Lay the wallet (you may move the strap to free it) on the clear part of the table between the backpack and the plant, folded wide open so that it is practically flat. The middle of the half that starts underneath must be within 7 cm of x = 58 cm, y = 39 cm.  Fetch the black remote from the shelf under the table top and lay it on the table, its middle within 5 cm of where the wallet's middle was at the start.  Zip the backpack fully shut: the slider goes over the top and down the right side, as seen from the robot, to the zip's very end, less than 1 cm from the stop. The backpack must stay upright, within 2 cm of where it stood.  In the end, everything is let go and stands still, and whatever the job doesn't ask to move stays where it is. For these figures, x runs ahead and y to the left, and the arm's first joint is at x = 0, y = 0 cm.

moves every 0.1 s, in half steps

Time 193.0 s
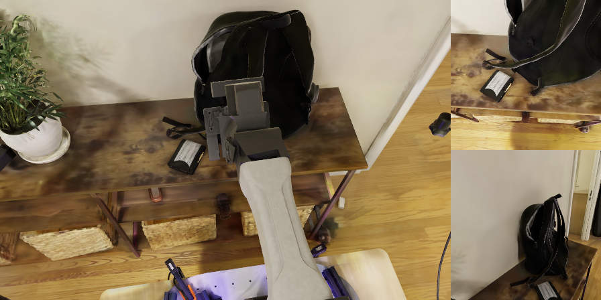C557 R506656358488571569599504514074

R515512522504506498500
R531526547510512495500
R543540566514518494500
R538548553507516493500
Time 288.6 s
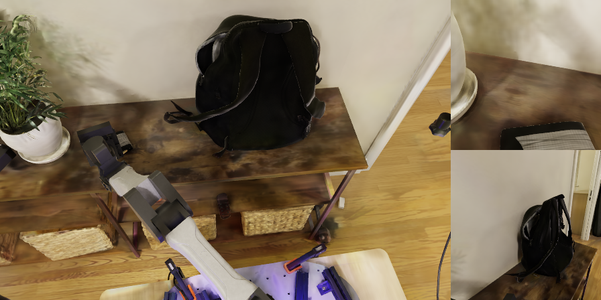C557 R402737411456535583589509544053

R497494500
R497494500
R499494501
R499496501
hold
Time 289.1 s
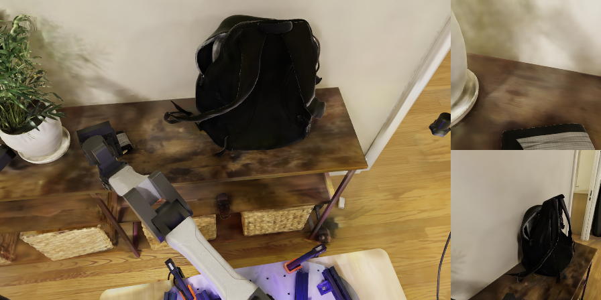C557 R401736411456534583589509544053

hold
hold
R501504499
R501504499
R512508505502494486514
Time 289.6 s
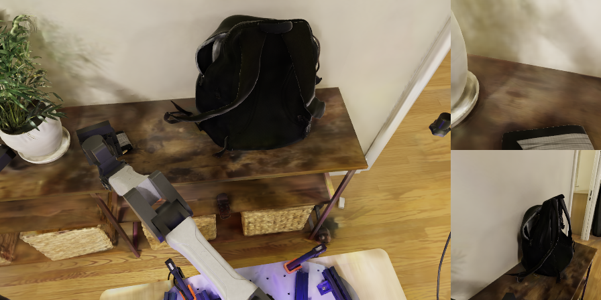C557 R401736411455534583589509544053

R522512512504488471500
R528516514505482464500
R532522515504482460490
R535536512500486467494
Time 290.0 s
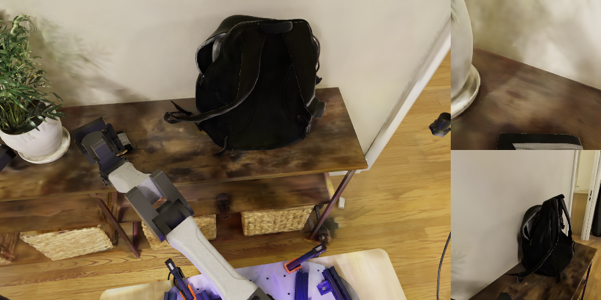C557 R402735413453537580585495552059

R533544508494492473500
R519548490493492481507
R507546477492490485500
R492534461494486489505
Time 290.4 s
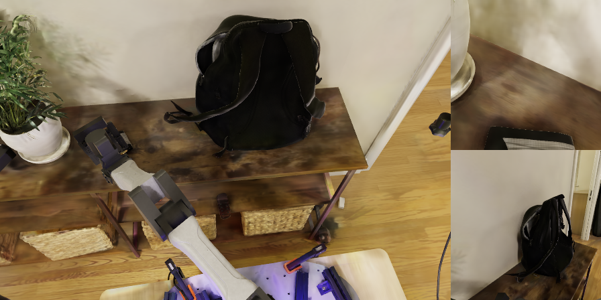C557 R404737414453540579583489555063

R486530450494484492505
R478526437491482492506
R468522425490478491500
R468524431488480489500
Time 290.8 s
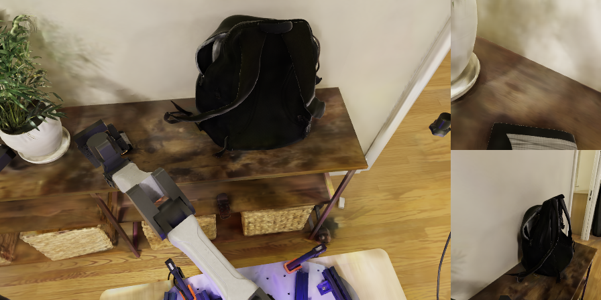C557 R404737412451538579582488556068

R462524426488480489500
R463526424487480491500
R471510439493486493500
R481500456491490498500
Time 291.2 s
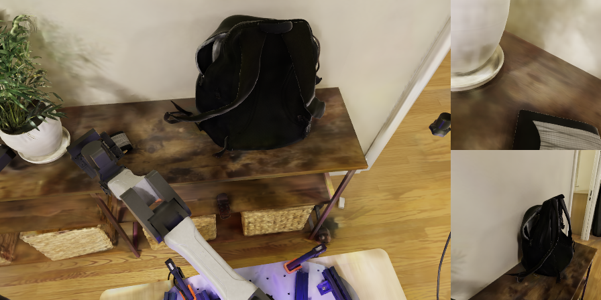C557 R400740405447541574577486562071

R478500456491490498500
R475498453490490499500
R473496452490490499500
R470496449490488499500
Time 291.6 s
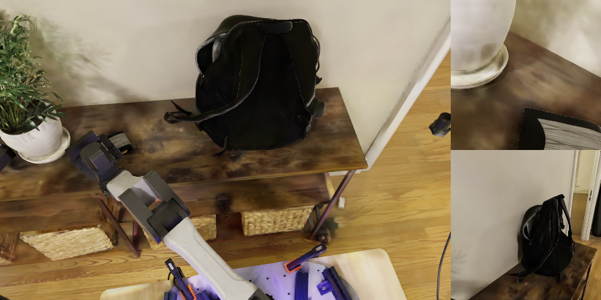C557 R399740403447541574576485563071

R469496448490488499500
R470496449490488499500
R472496453492488500500
R475496459492490500500
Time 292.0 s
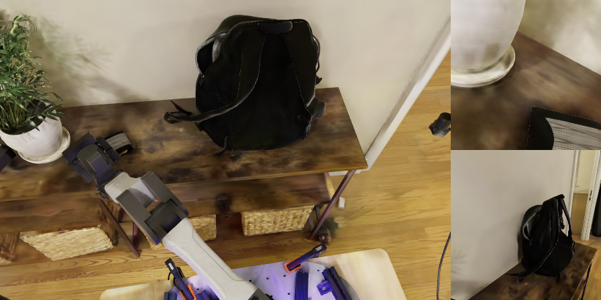C557 R397740401446541573575485564071

R478496462492490500500
R478496464492492500500
R480496466492492500500
R481494467492492500500
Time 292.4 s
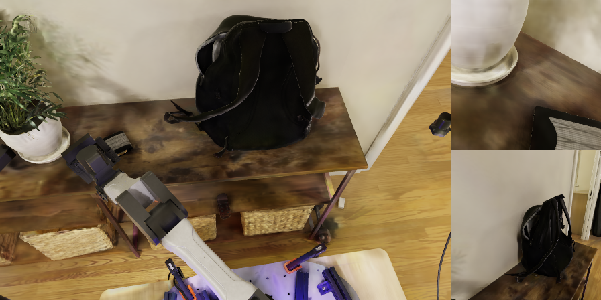C557 R397740400445542572574485565071

R481496470492492500500
R486498477493494502500
R495500490
R506500500
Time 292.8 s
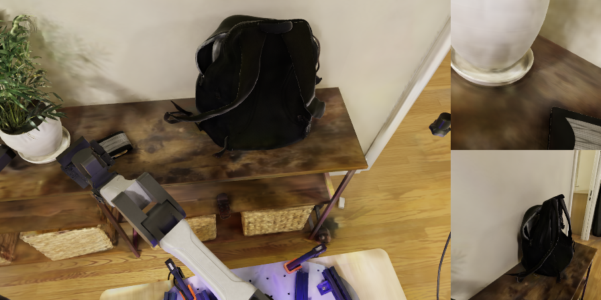C557 R394740396442543569572487569071

R509500505
R510500507
R509500508
R509498508
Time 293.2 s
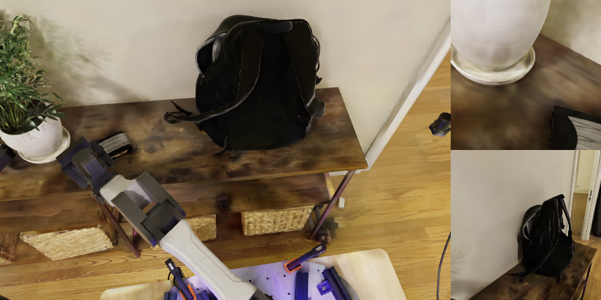C557 R393740395441544568571489569071

R509498508
R508498510
R508498510
R505498507
R503498505
R503498505
R503498505
R502498504
R502498504
R502498504
hold
R501482517503506511500
R500466533503512524500
R520466553500520527500
R538466574499526526500
R538468572501522520500
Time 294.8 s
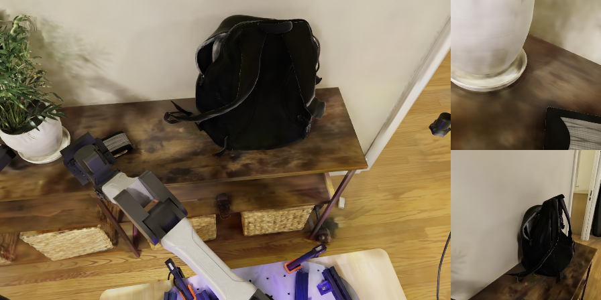C557 R394739398442543569575495566071

R546476574499524516500
R541486562499520513500
R528490547501516511500
R519494539499514510500
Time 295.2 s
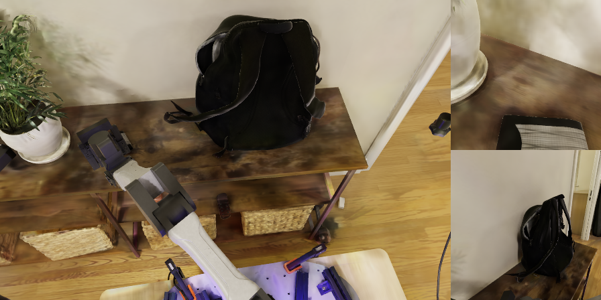C557 R404736409449543574582501557071

R511506529499512507500
R508516524500508506500
R512530519500508503500
R516548512497506500500
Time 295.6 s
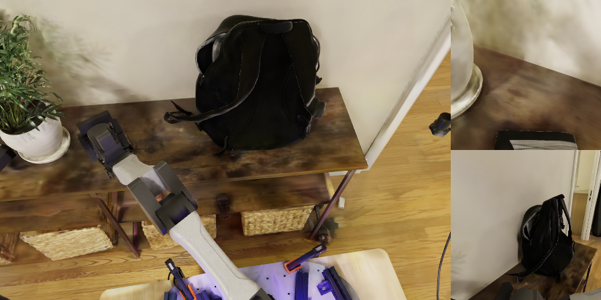C557 R404732412449541576584503554071

R519562506496506499500
R516564503496504499500
R511560502
R507550504500504500500
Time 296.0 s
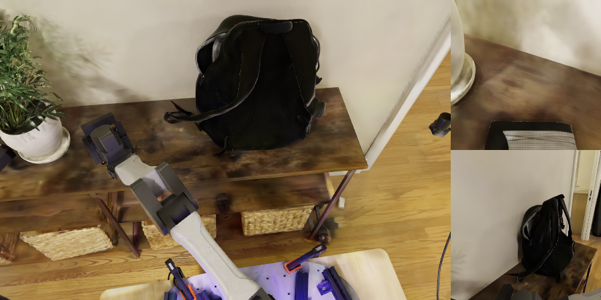C557 R406736412451544575585504553071

R504540504
R503532505
R503528505
R502528507
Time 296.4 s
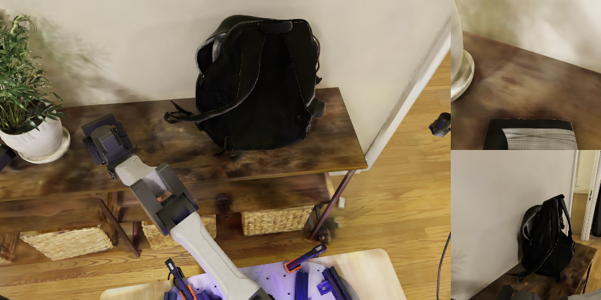C557 R406737412451545575585504553071

R503530505
R504528504
R504520504
R504520501
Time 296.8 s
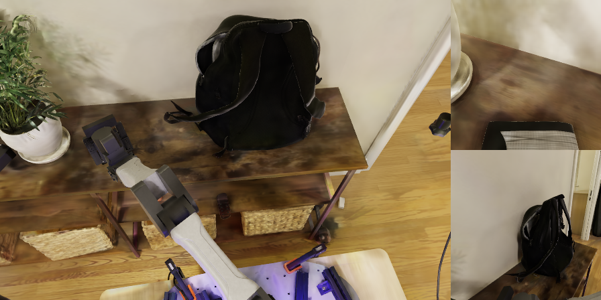C557 R406738413451543576585504552071

R507520498
R507520495
R508518494
R508518494496500496500
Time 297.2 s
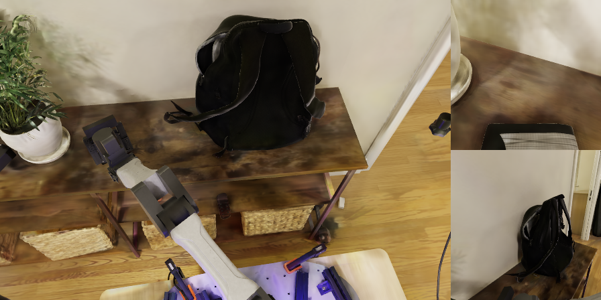C557 R406739414451541577585504552071

R508518494496500496500
R508518494496500496500
R508518494496500496500
R508518494496500496500
R507516495496500496500
R508516494496500496500
R507516495
R507516495
R505516494
R505516494
R507514495
R507514495
R505514494
R504526490496498496500
R499538486496496496500
R493538475497490497500
R485536463496486496500
R478534450496480496500
R473534441493478493500
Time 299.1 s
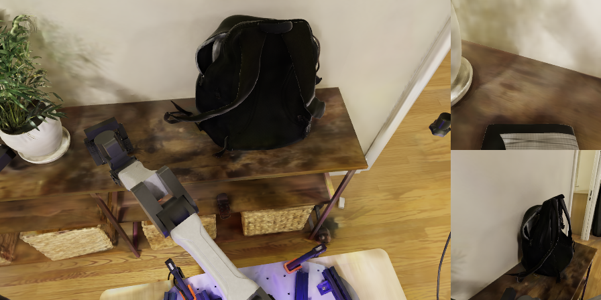C557 R406739414450537578585505553071

R465532431491472492500
R461530424488470489500
R454528413484466488500
R447524407484462488500
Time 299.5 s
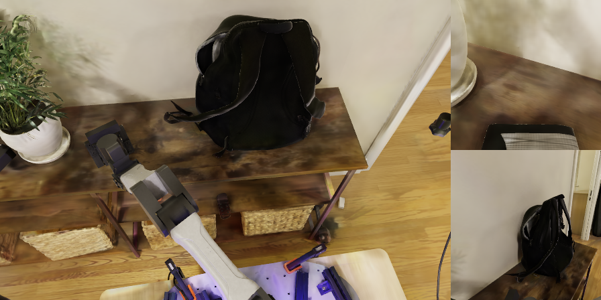C557 R406739413448534578584504555071

R447524412484464488500
R441522410484464488500
R437520406484464488500
R434520400484462488500
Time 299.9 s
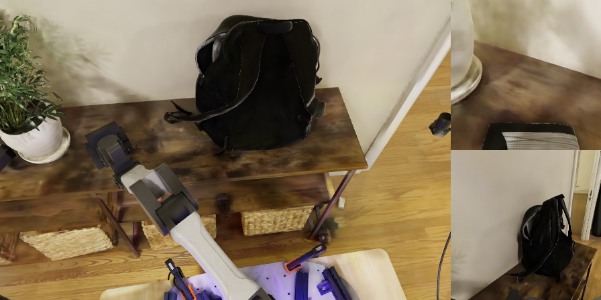C557 R406739411446535576582503557071

R434520403485462489500
R431520403485462489500
R430518402484460491500
R427516399484460491500
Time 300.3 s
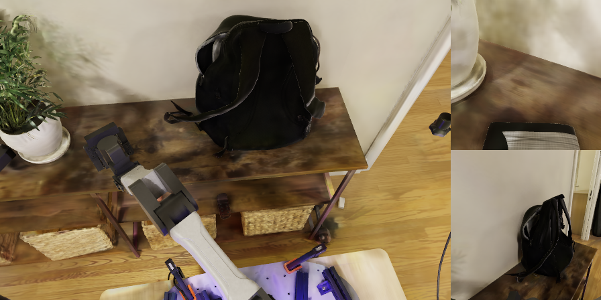C557 R405739409444535575581503559071

R422516395484458491500
R422514395484458491500
R425514398484460491500
R425514401485462492500
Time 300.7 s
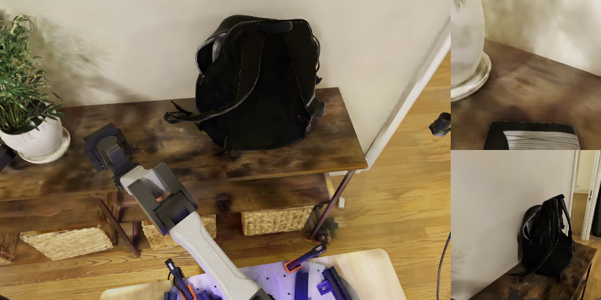C557 R405739408443536574580502560071

R427514402485462492500
R427514405485464492500
R427514405485464492500
R428514406485464492500
R428514406485464492500
R428514406485464492500
R418514394485460492500
R407514382484454494500
R407514382484456494500
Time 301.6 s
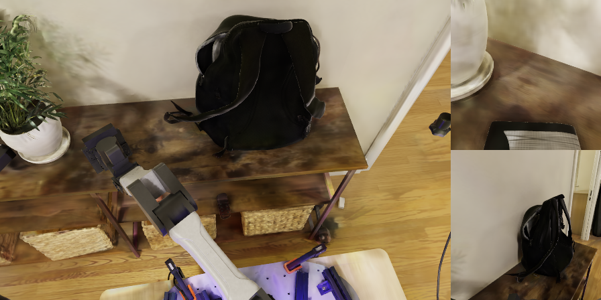C557 R404739408442536573579502561070

R410514384484456494500
R416514390484458494500
R413514384484456494500
R407512379484454494500
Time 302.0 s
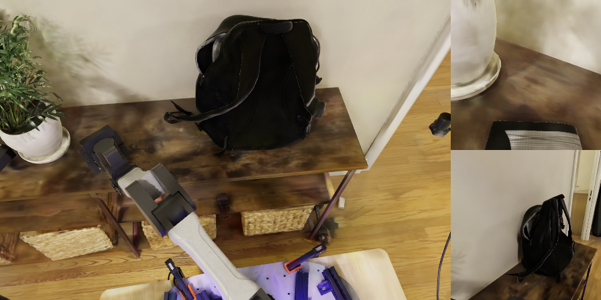C557 R402739406441536572577502563070

R410512382484456494500
R413512384484456494500
R413514384484456494500
R418512388484458494500
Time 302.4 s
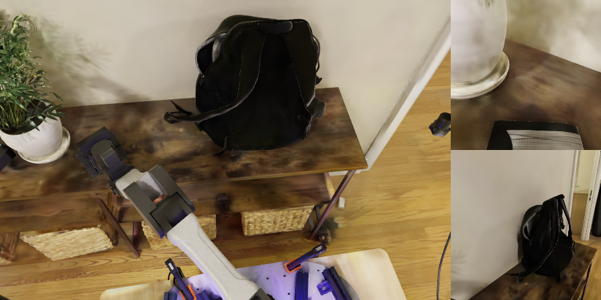C557 R400739404439536570576502565070

R417512385484458494500
R414512383484456494500
R413512381484456494500
R416512384484456494500
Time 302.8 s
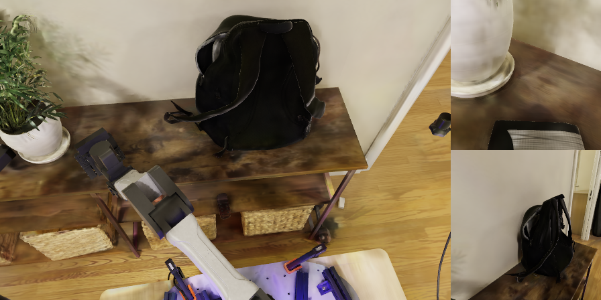C557 R399739402438536569575502566070

R414512383484456494500
R416512381484456494500
R417512383484458494500
R420512385484458494500
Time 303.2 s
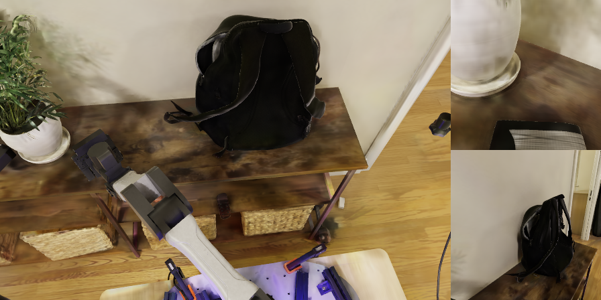C557 R397739401436536568573502568070

R423512388484460494500
R425512389484460494500
R426512393484460494500
R426512393484460494500
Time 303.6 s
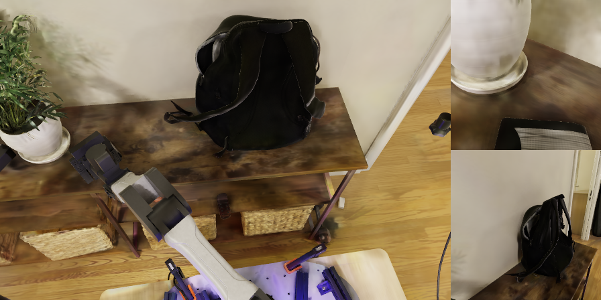C557 R396739399435537566571500570071

R432508402483466495500
R435506404480468498500
R437506406482468500500
R434506406482468500500
R445498424490478493500
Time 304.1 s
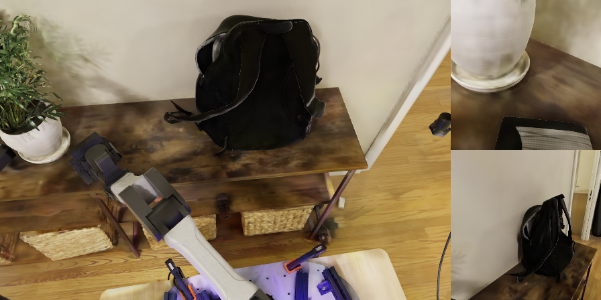C557 R396739399434538565570499571071

R453492439497486489500
R454492440497486489500
R459488453501492487500
R465482464504496487500
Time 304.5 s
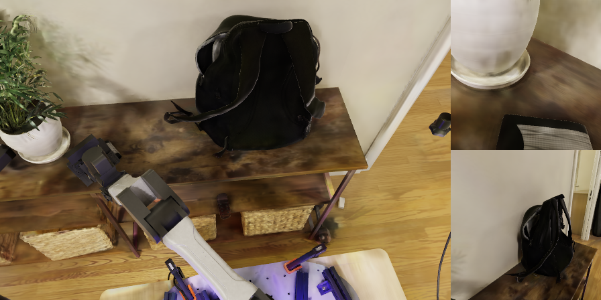C557 R395740398437539568571493570071

R470478473505498488500
R471474479505500491500
R472474483509502484500
R474472487516504477500
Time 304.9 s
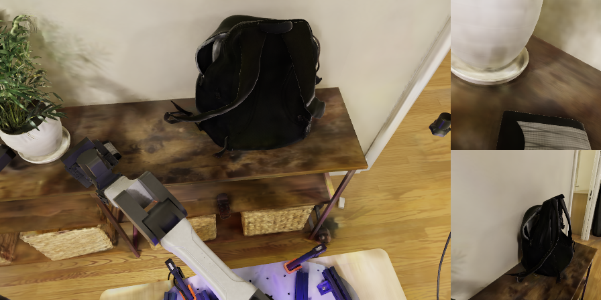C557 R395740397441540570572487568071

R474474487518504471500
R475476486521502468500
R475478489516500477500
R477482490511496485500
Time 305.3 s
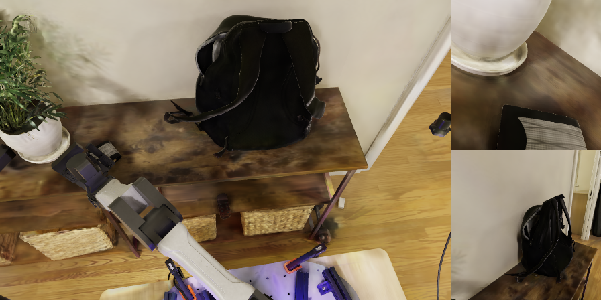C557 R395741396451544575571471564070

R475484491507494493500
R477486493507492495500
R475486491505494497500
R477486493504494498500
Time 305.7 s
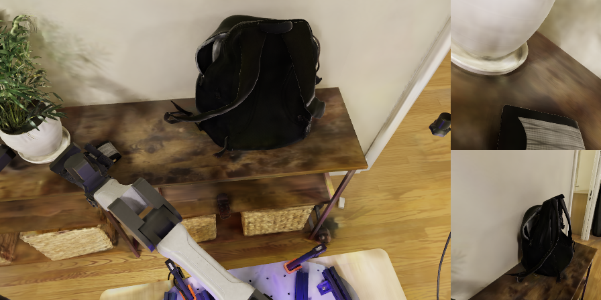C557 R395741396452545575570468564070

R478486491506494500500
R477486490506494500500
R477486490506494500500
R478486491506494500500
R478486491506494500500
R478486491506494500493
R478486491506494500493
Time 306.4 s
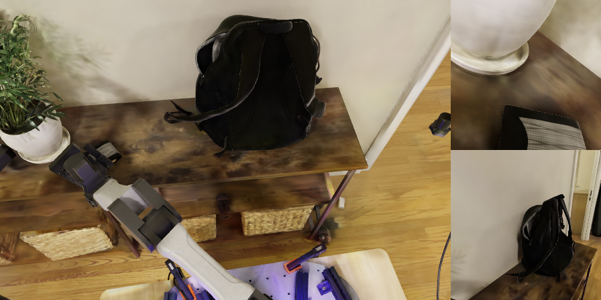C557 R395741396452545575570468564064

R478484491506494500500
R475484491504494501500
R480484495504494501500
R480484495503494503500
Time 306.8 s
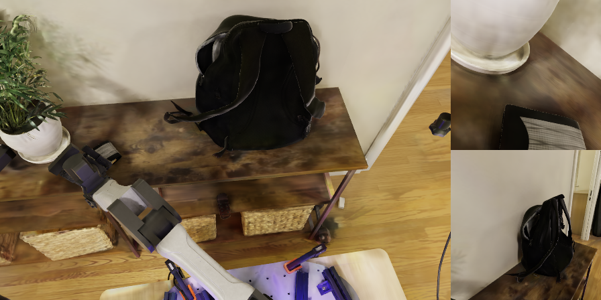C557 R395741396452545575569467564062

R480484495503496503512
R480484495503496503512
R481486494500496508508
R483490492495498514500
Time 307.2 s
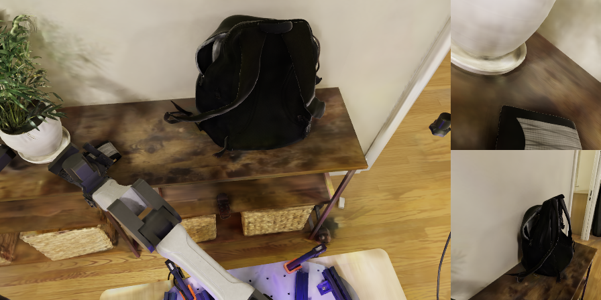C557 R395741397454545576570466563073

R485490492491500519500
R488490495490502523500
R493490499491500522494
R496488502494498516494
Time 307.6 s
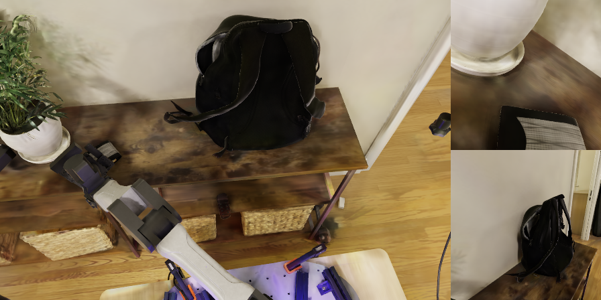C557 R395741396454544577573470561070

R499486504495496512500
R503484508495494509500
R506484511496494507500
R511484515495494506500
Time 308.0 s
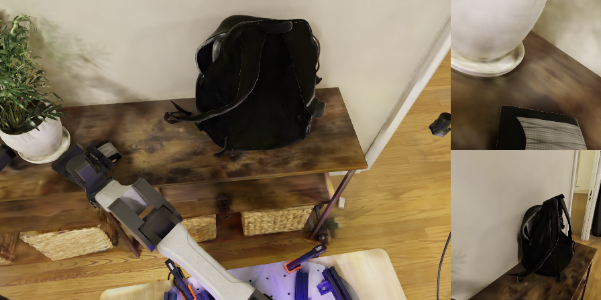C557 R395742397452543576573472562066

R512482516496496504500
R511484515496496504500
R511482515
R511482515
R511482515
R511484515
R511482515
R511482515
R511482515
R500452500510500501500
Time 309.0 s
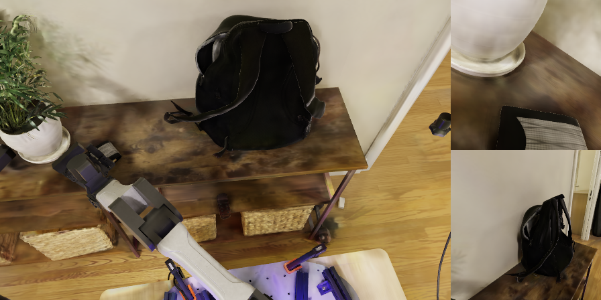C557 R395742397451543576573473563066

R491422486522502496500
R486412479530502487508
R481404480536504481508
R471408485538502475505
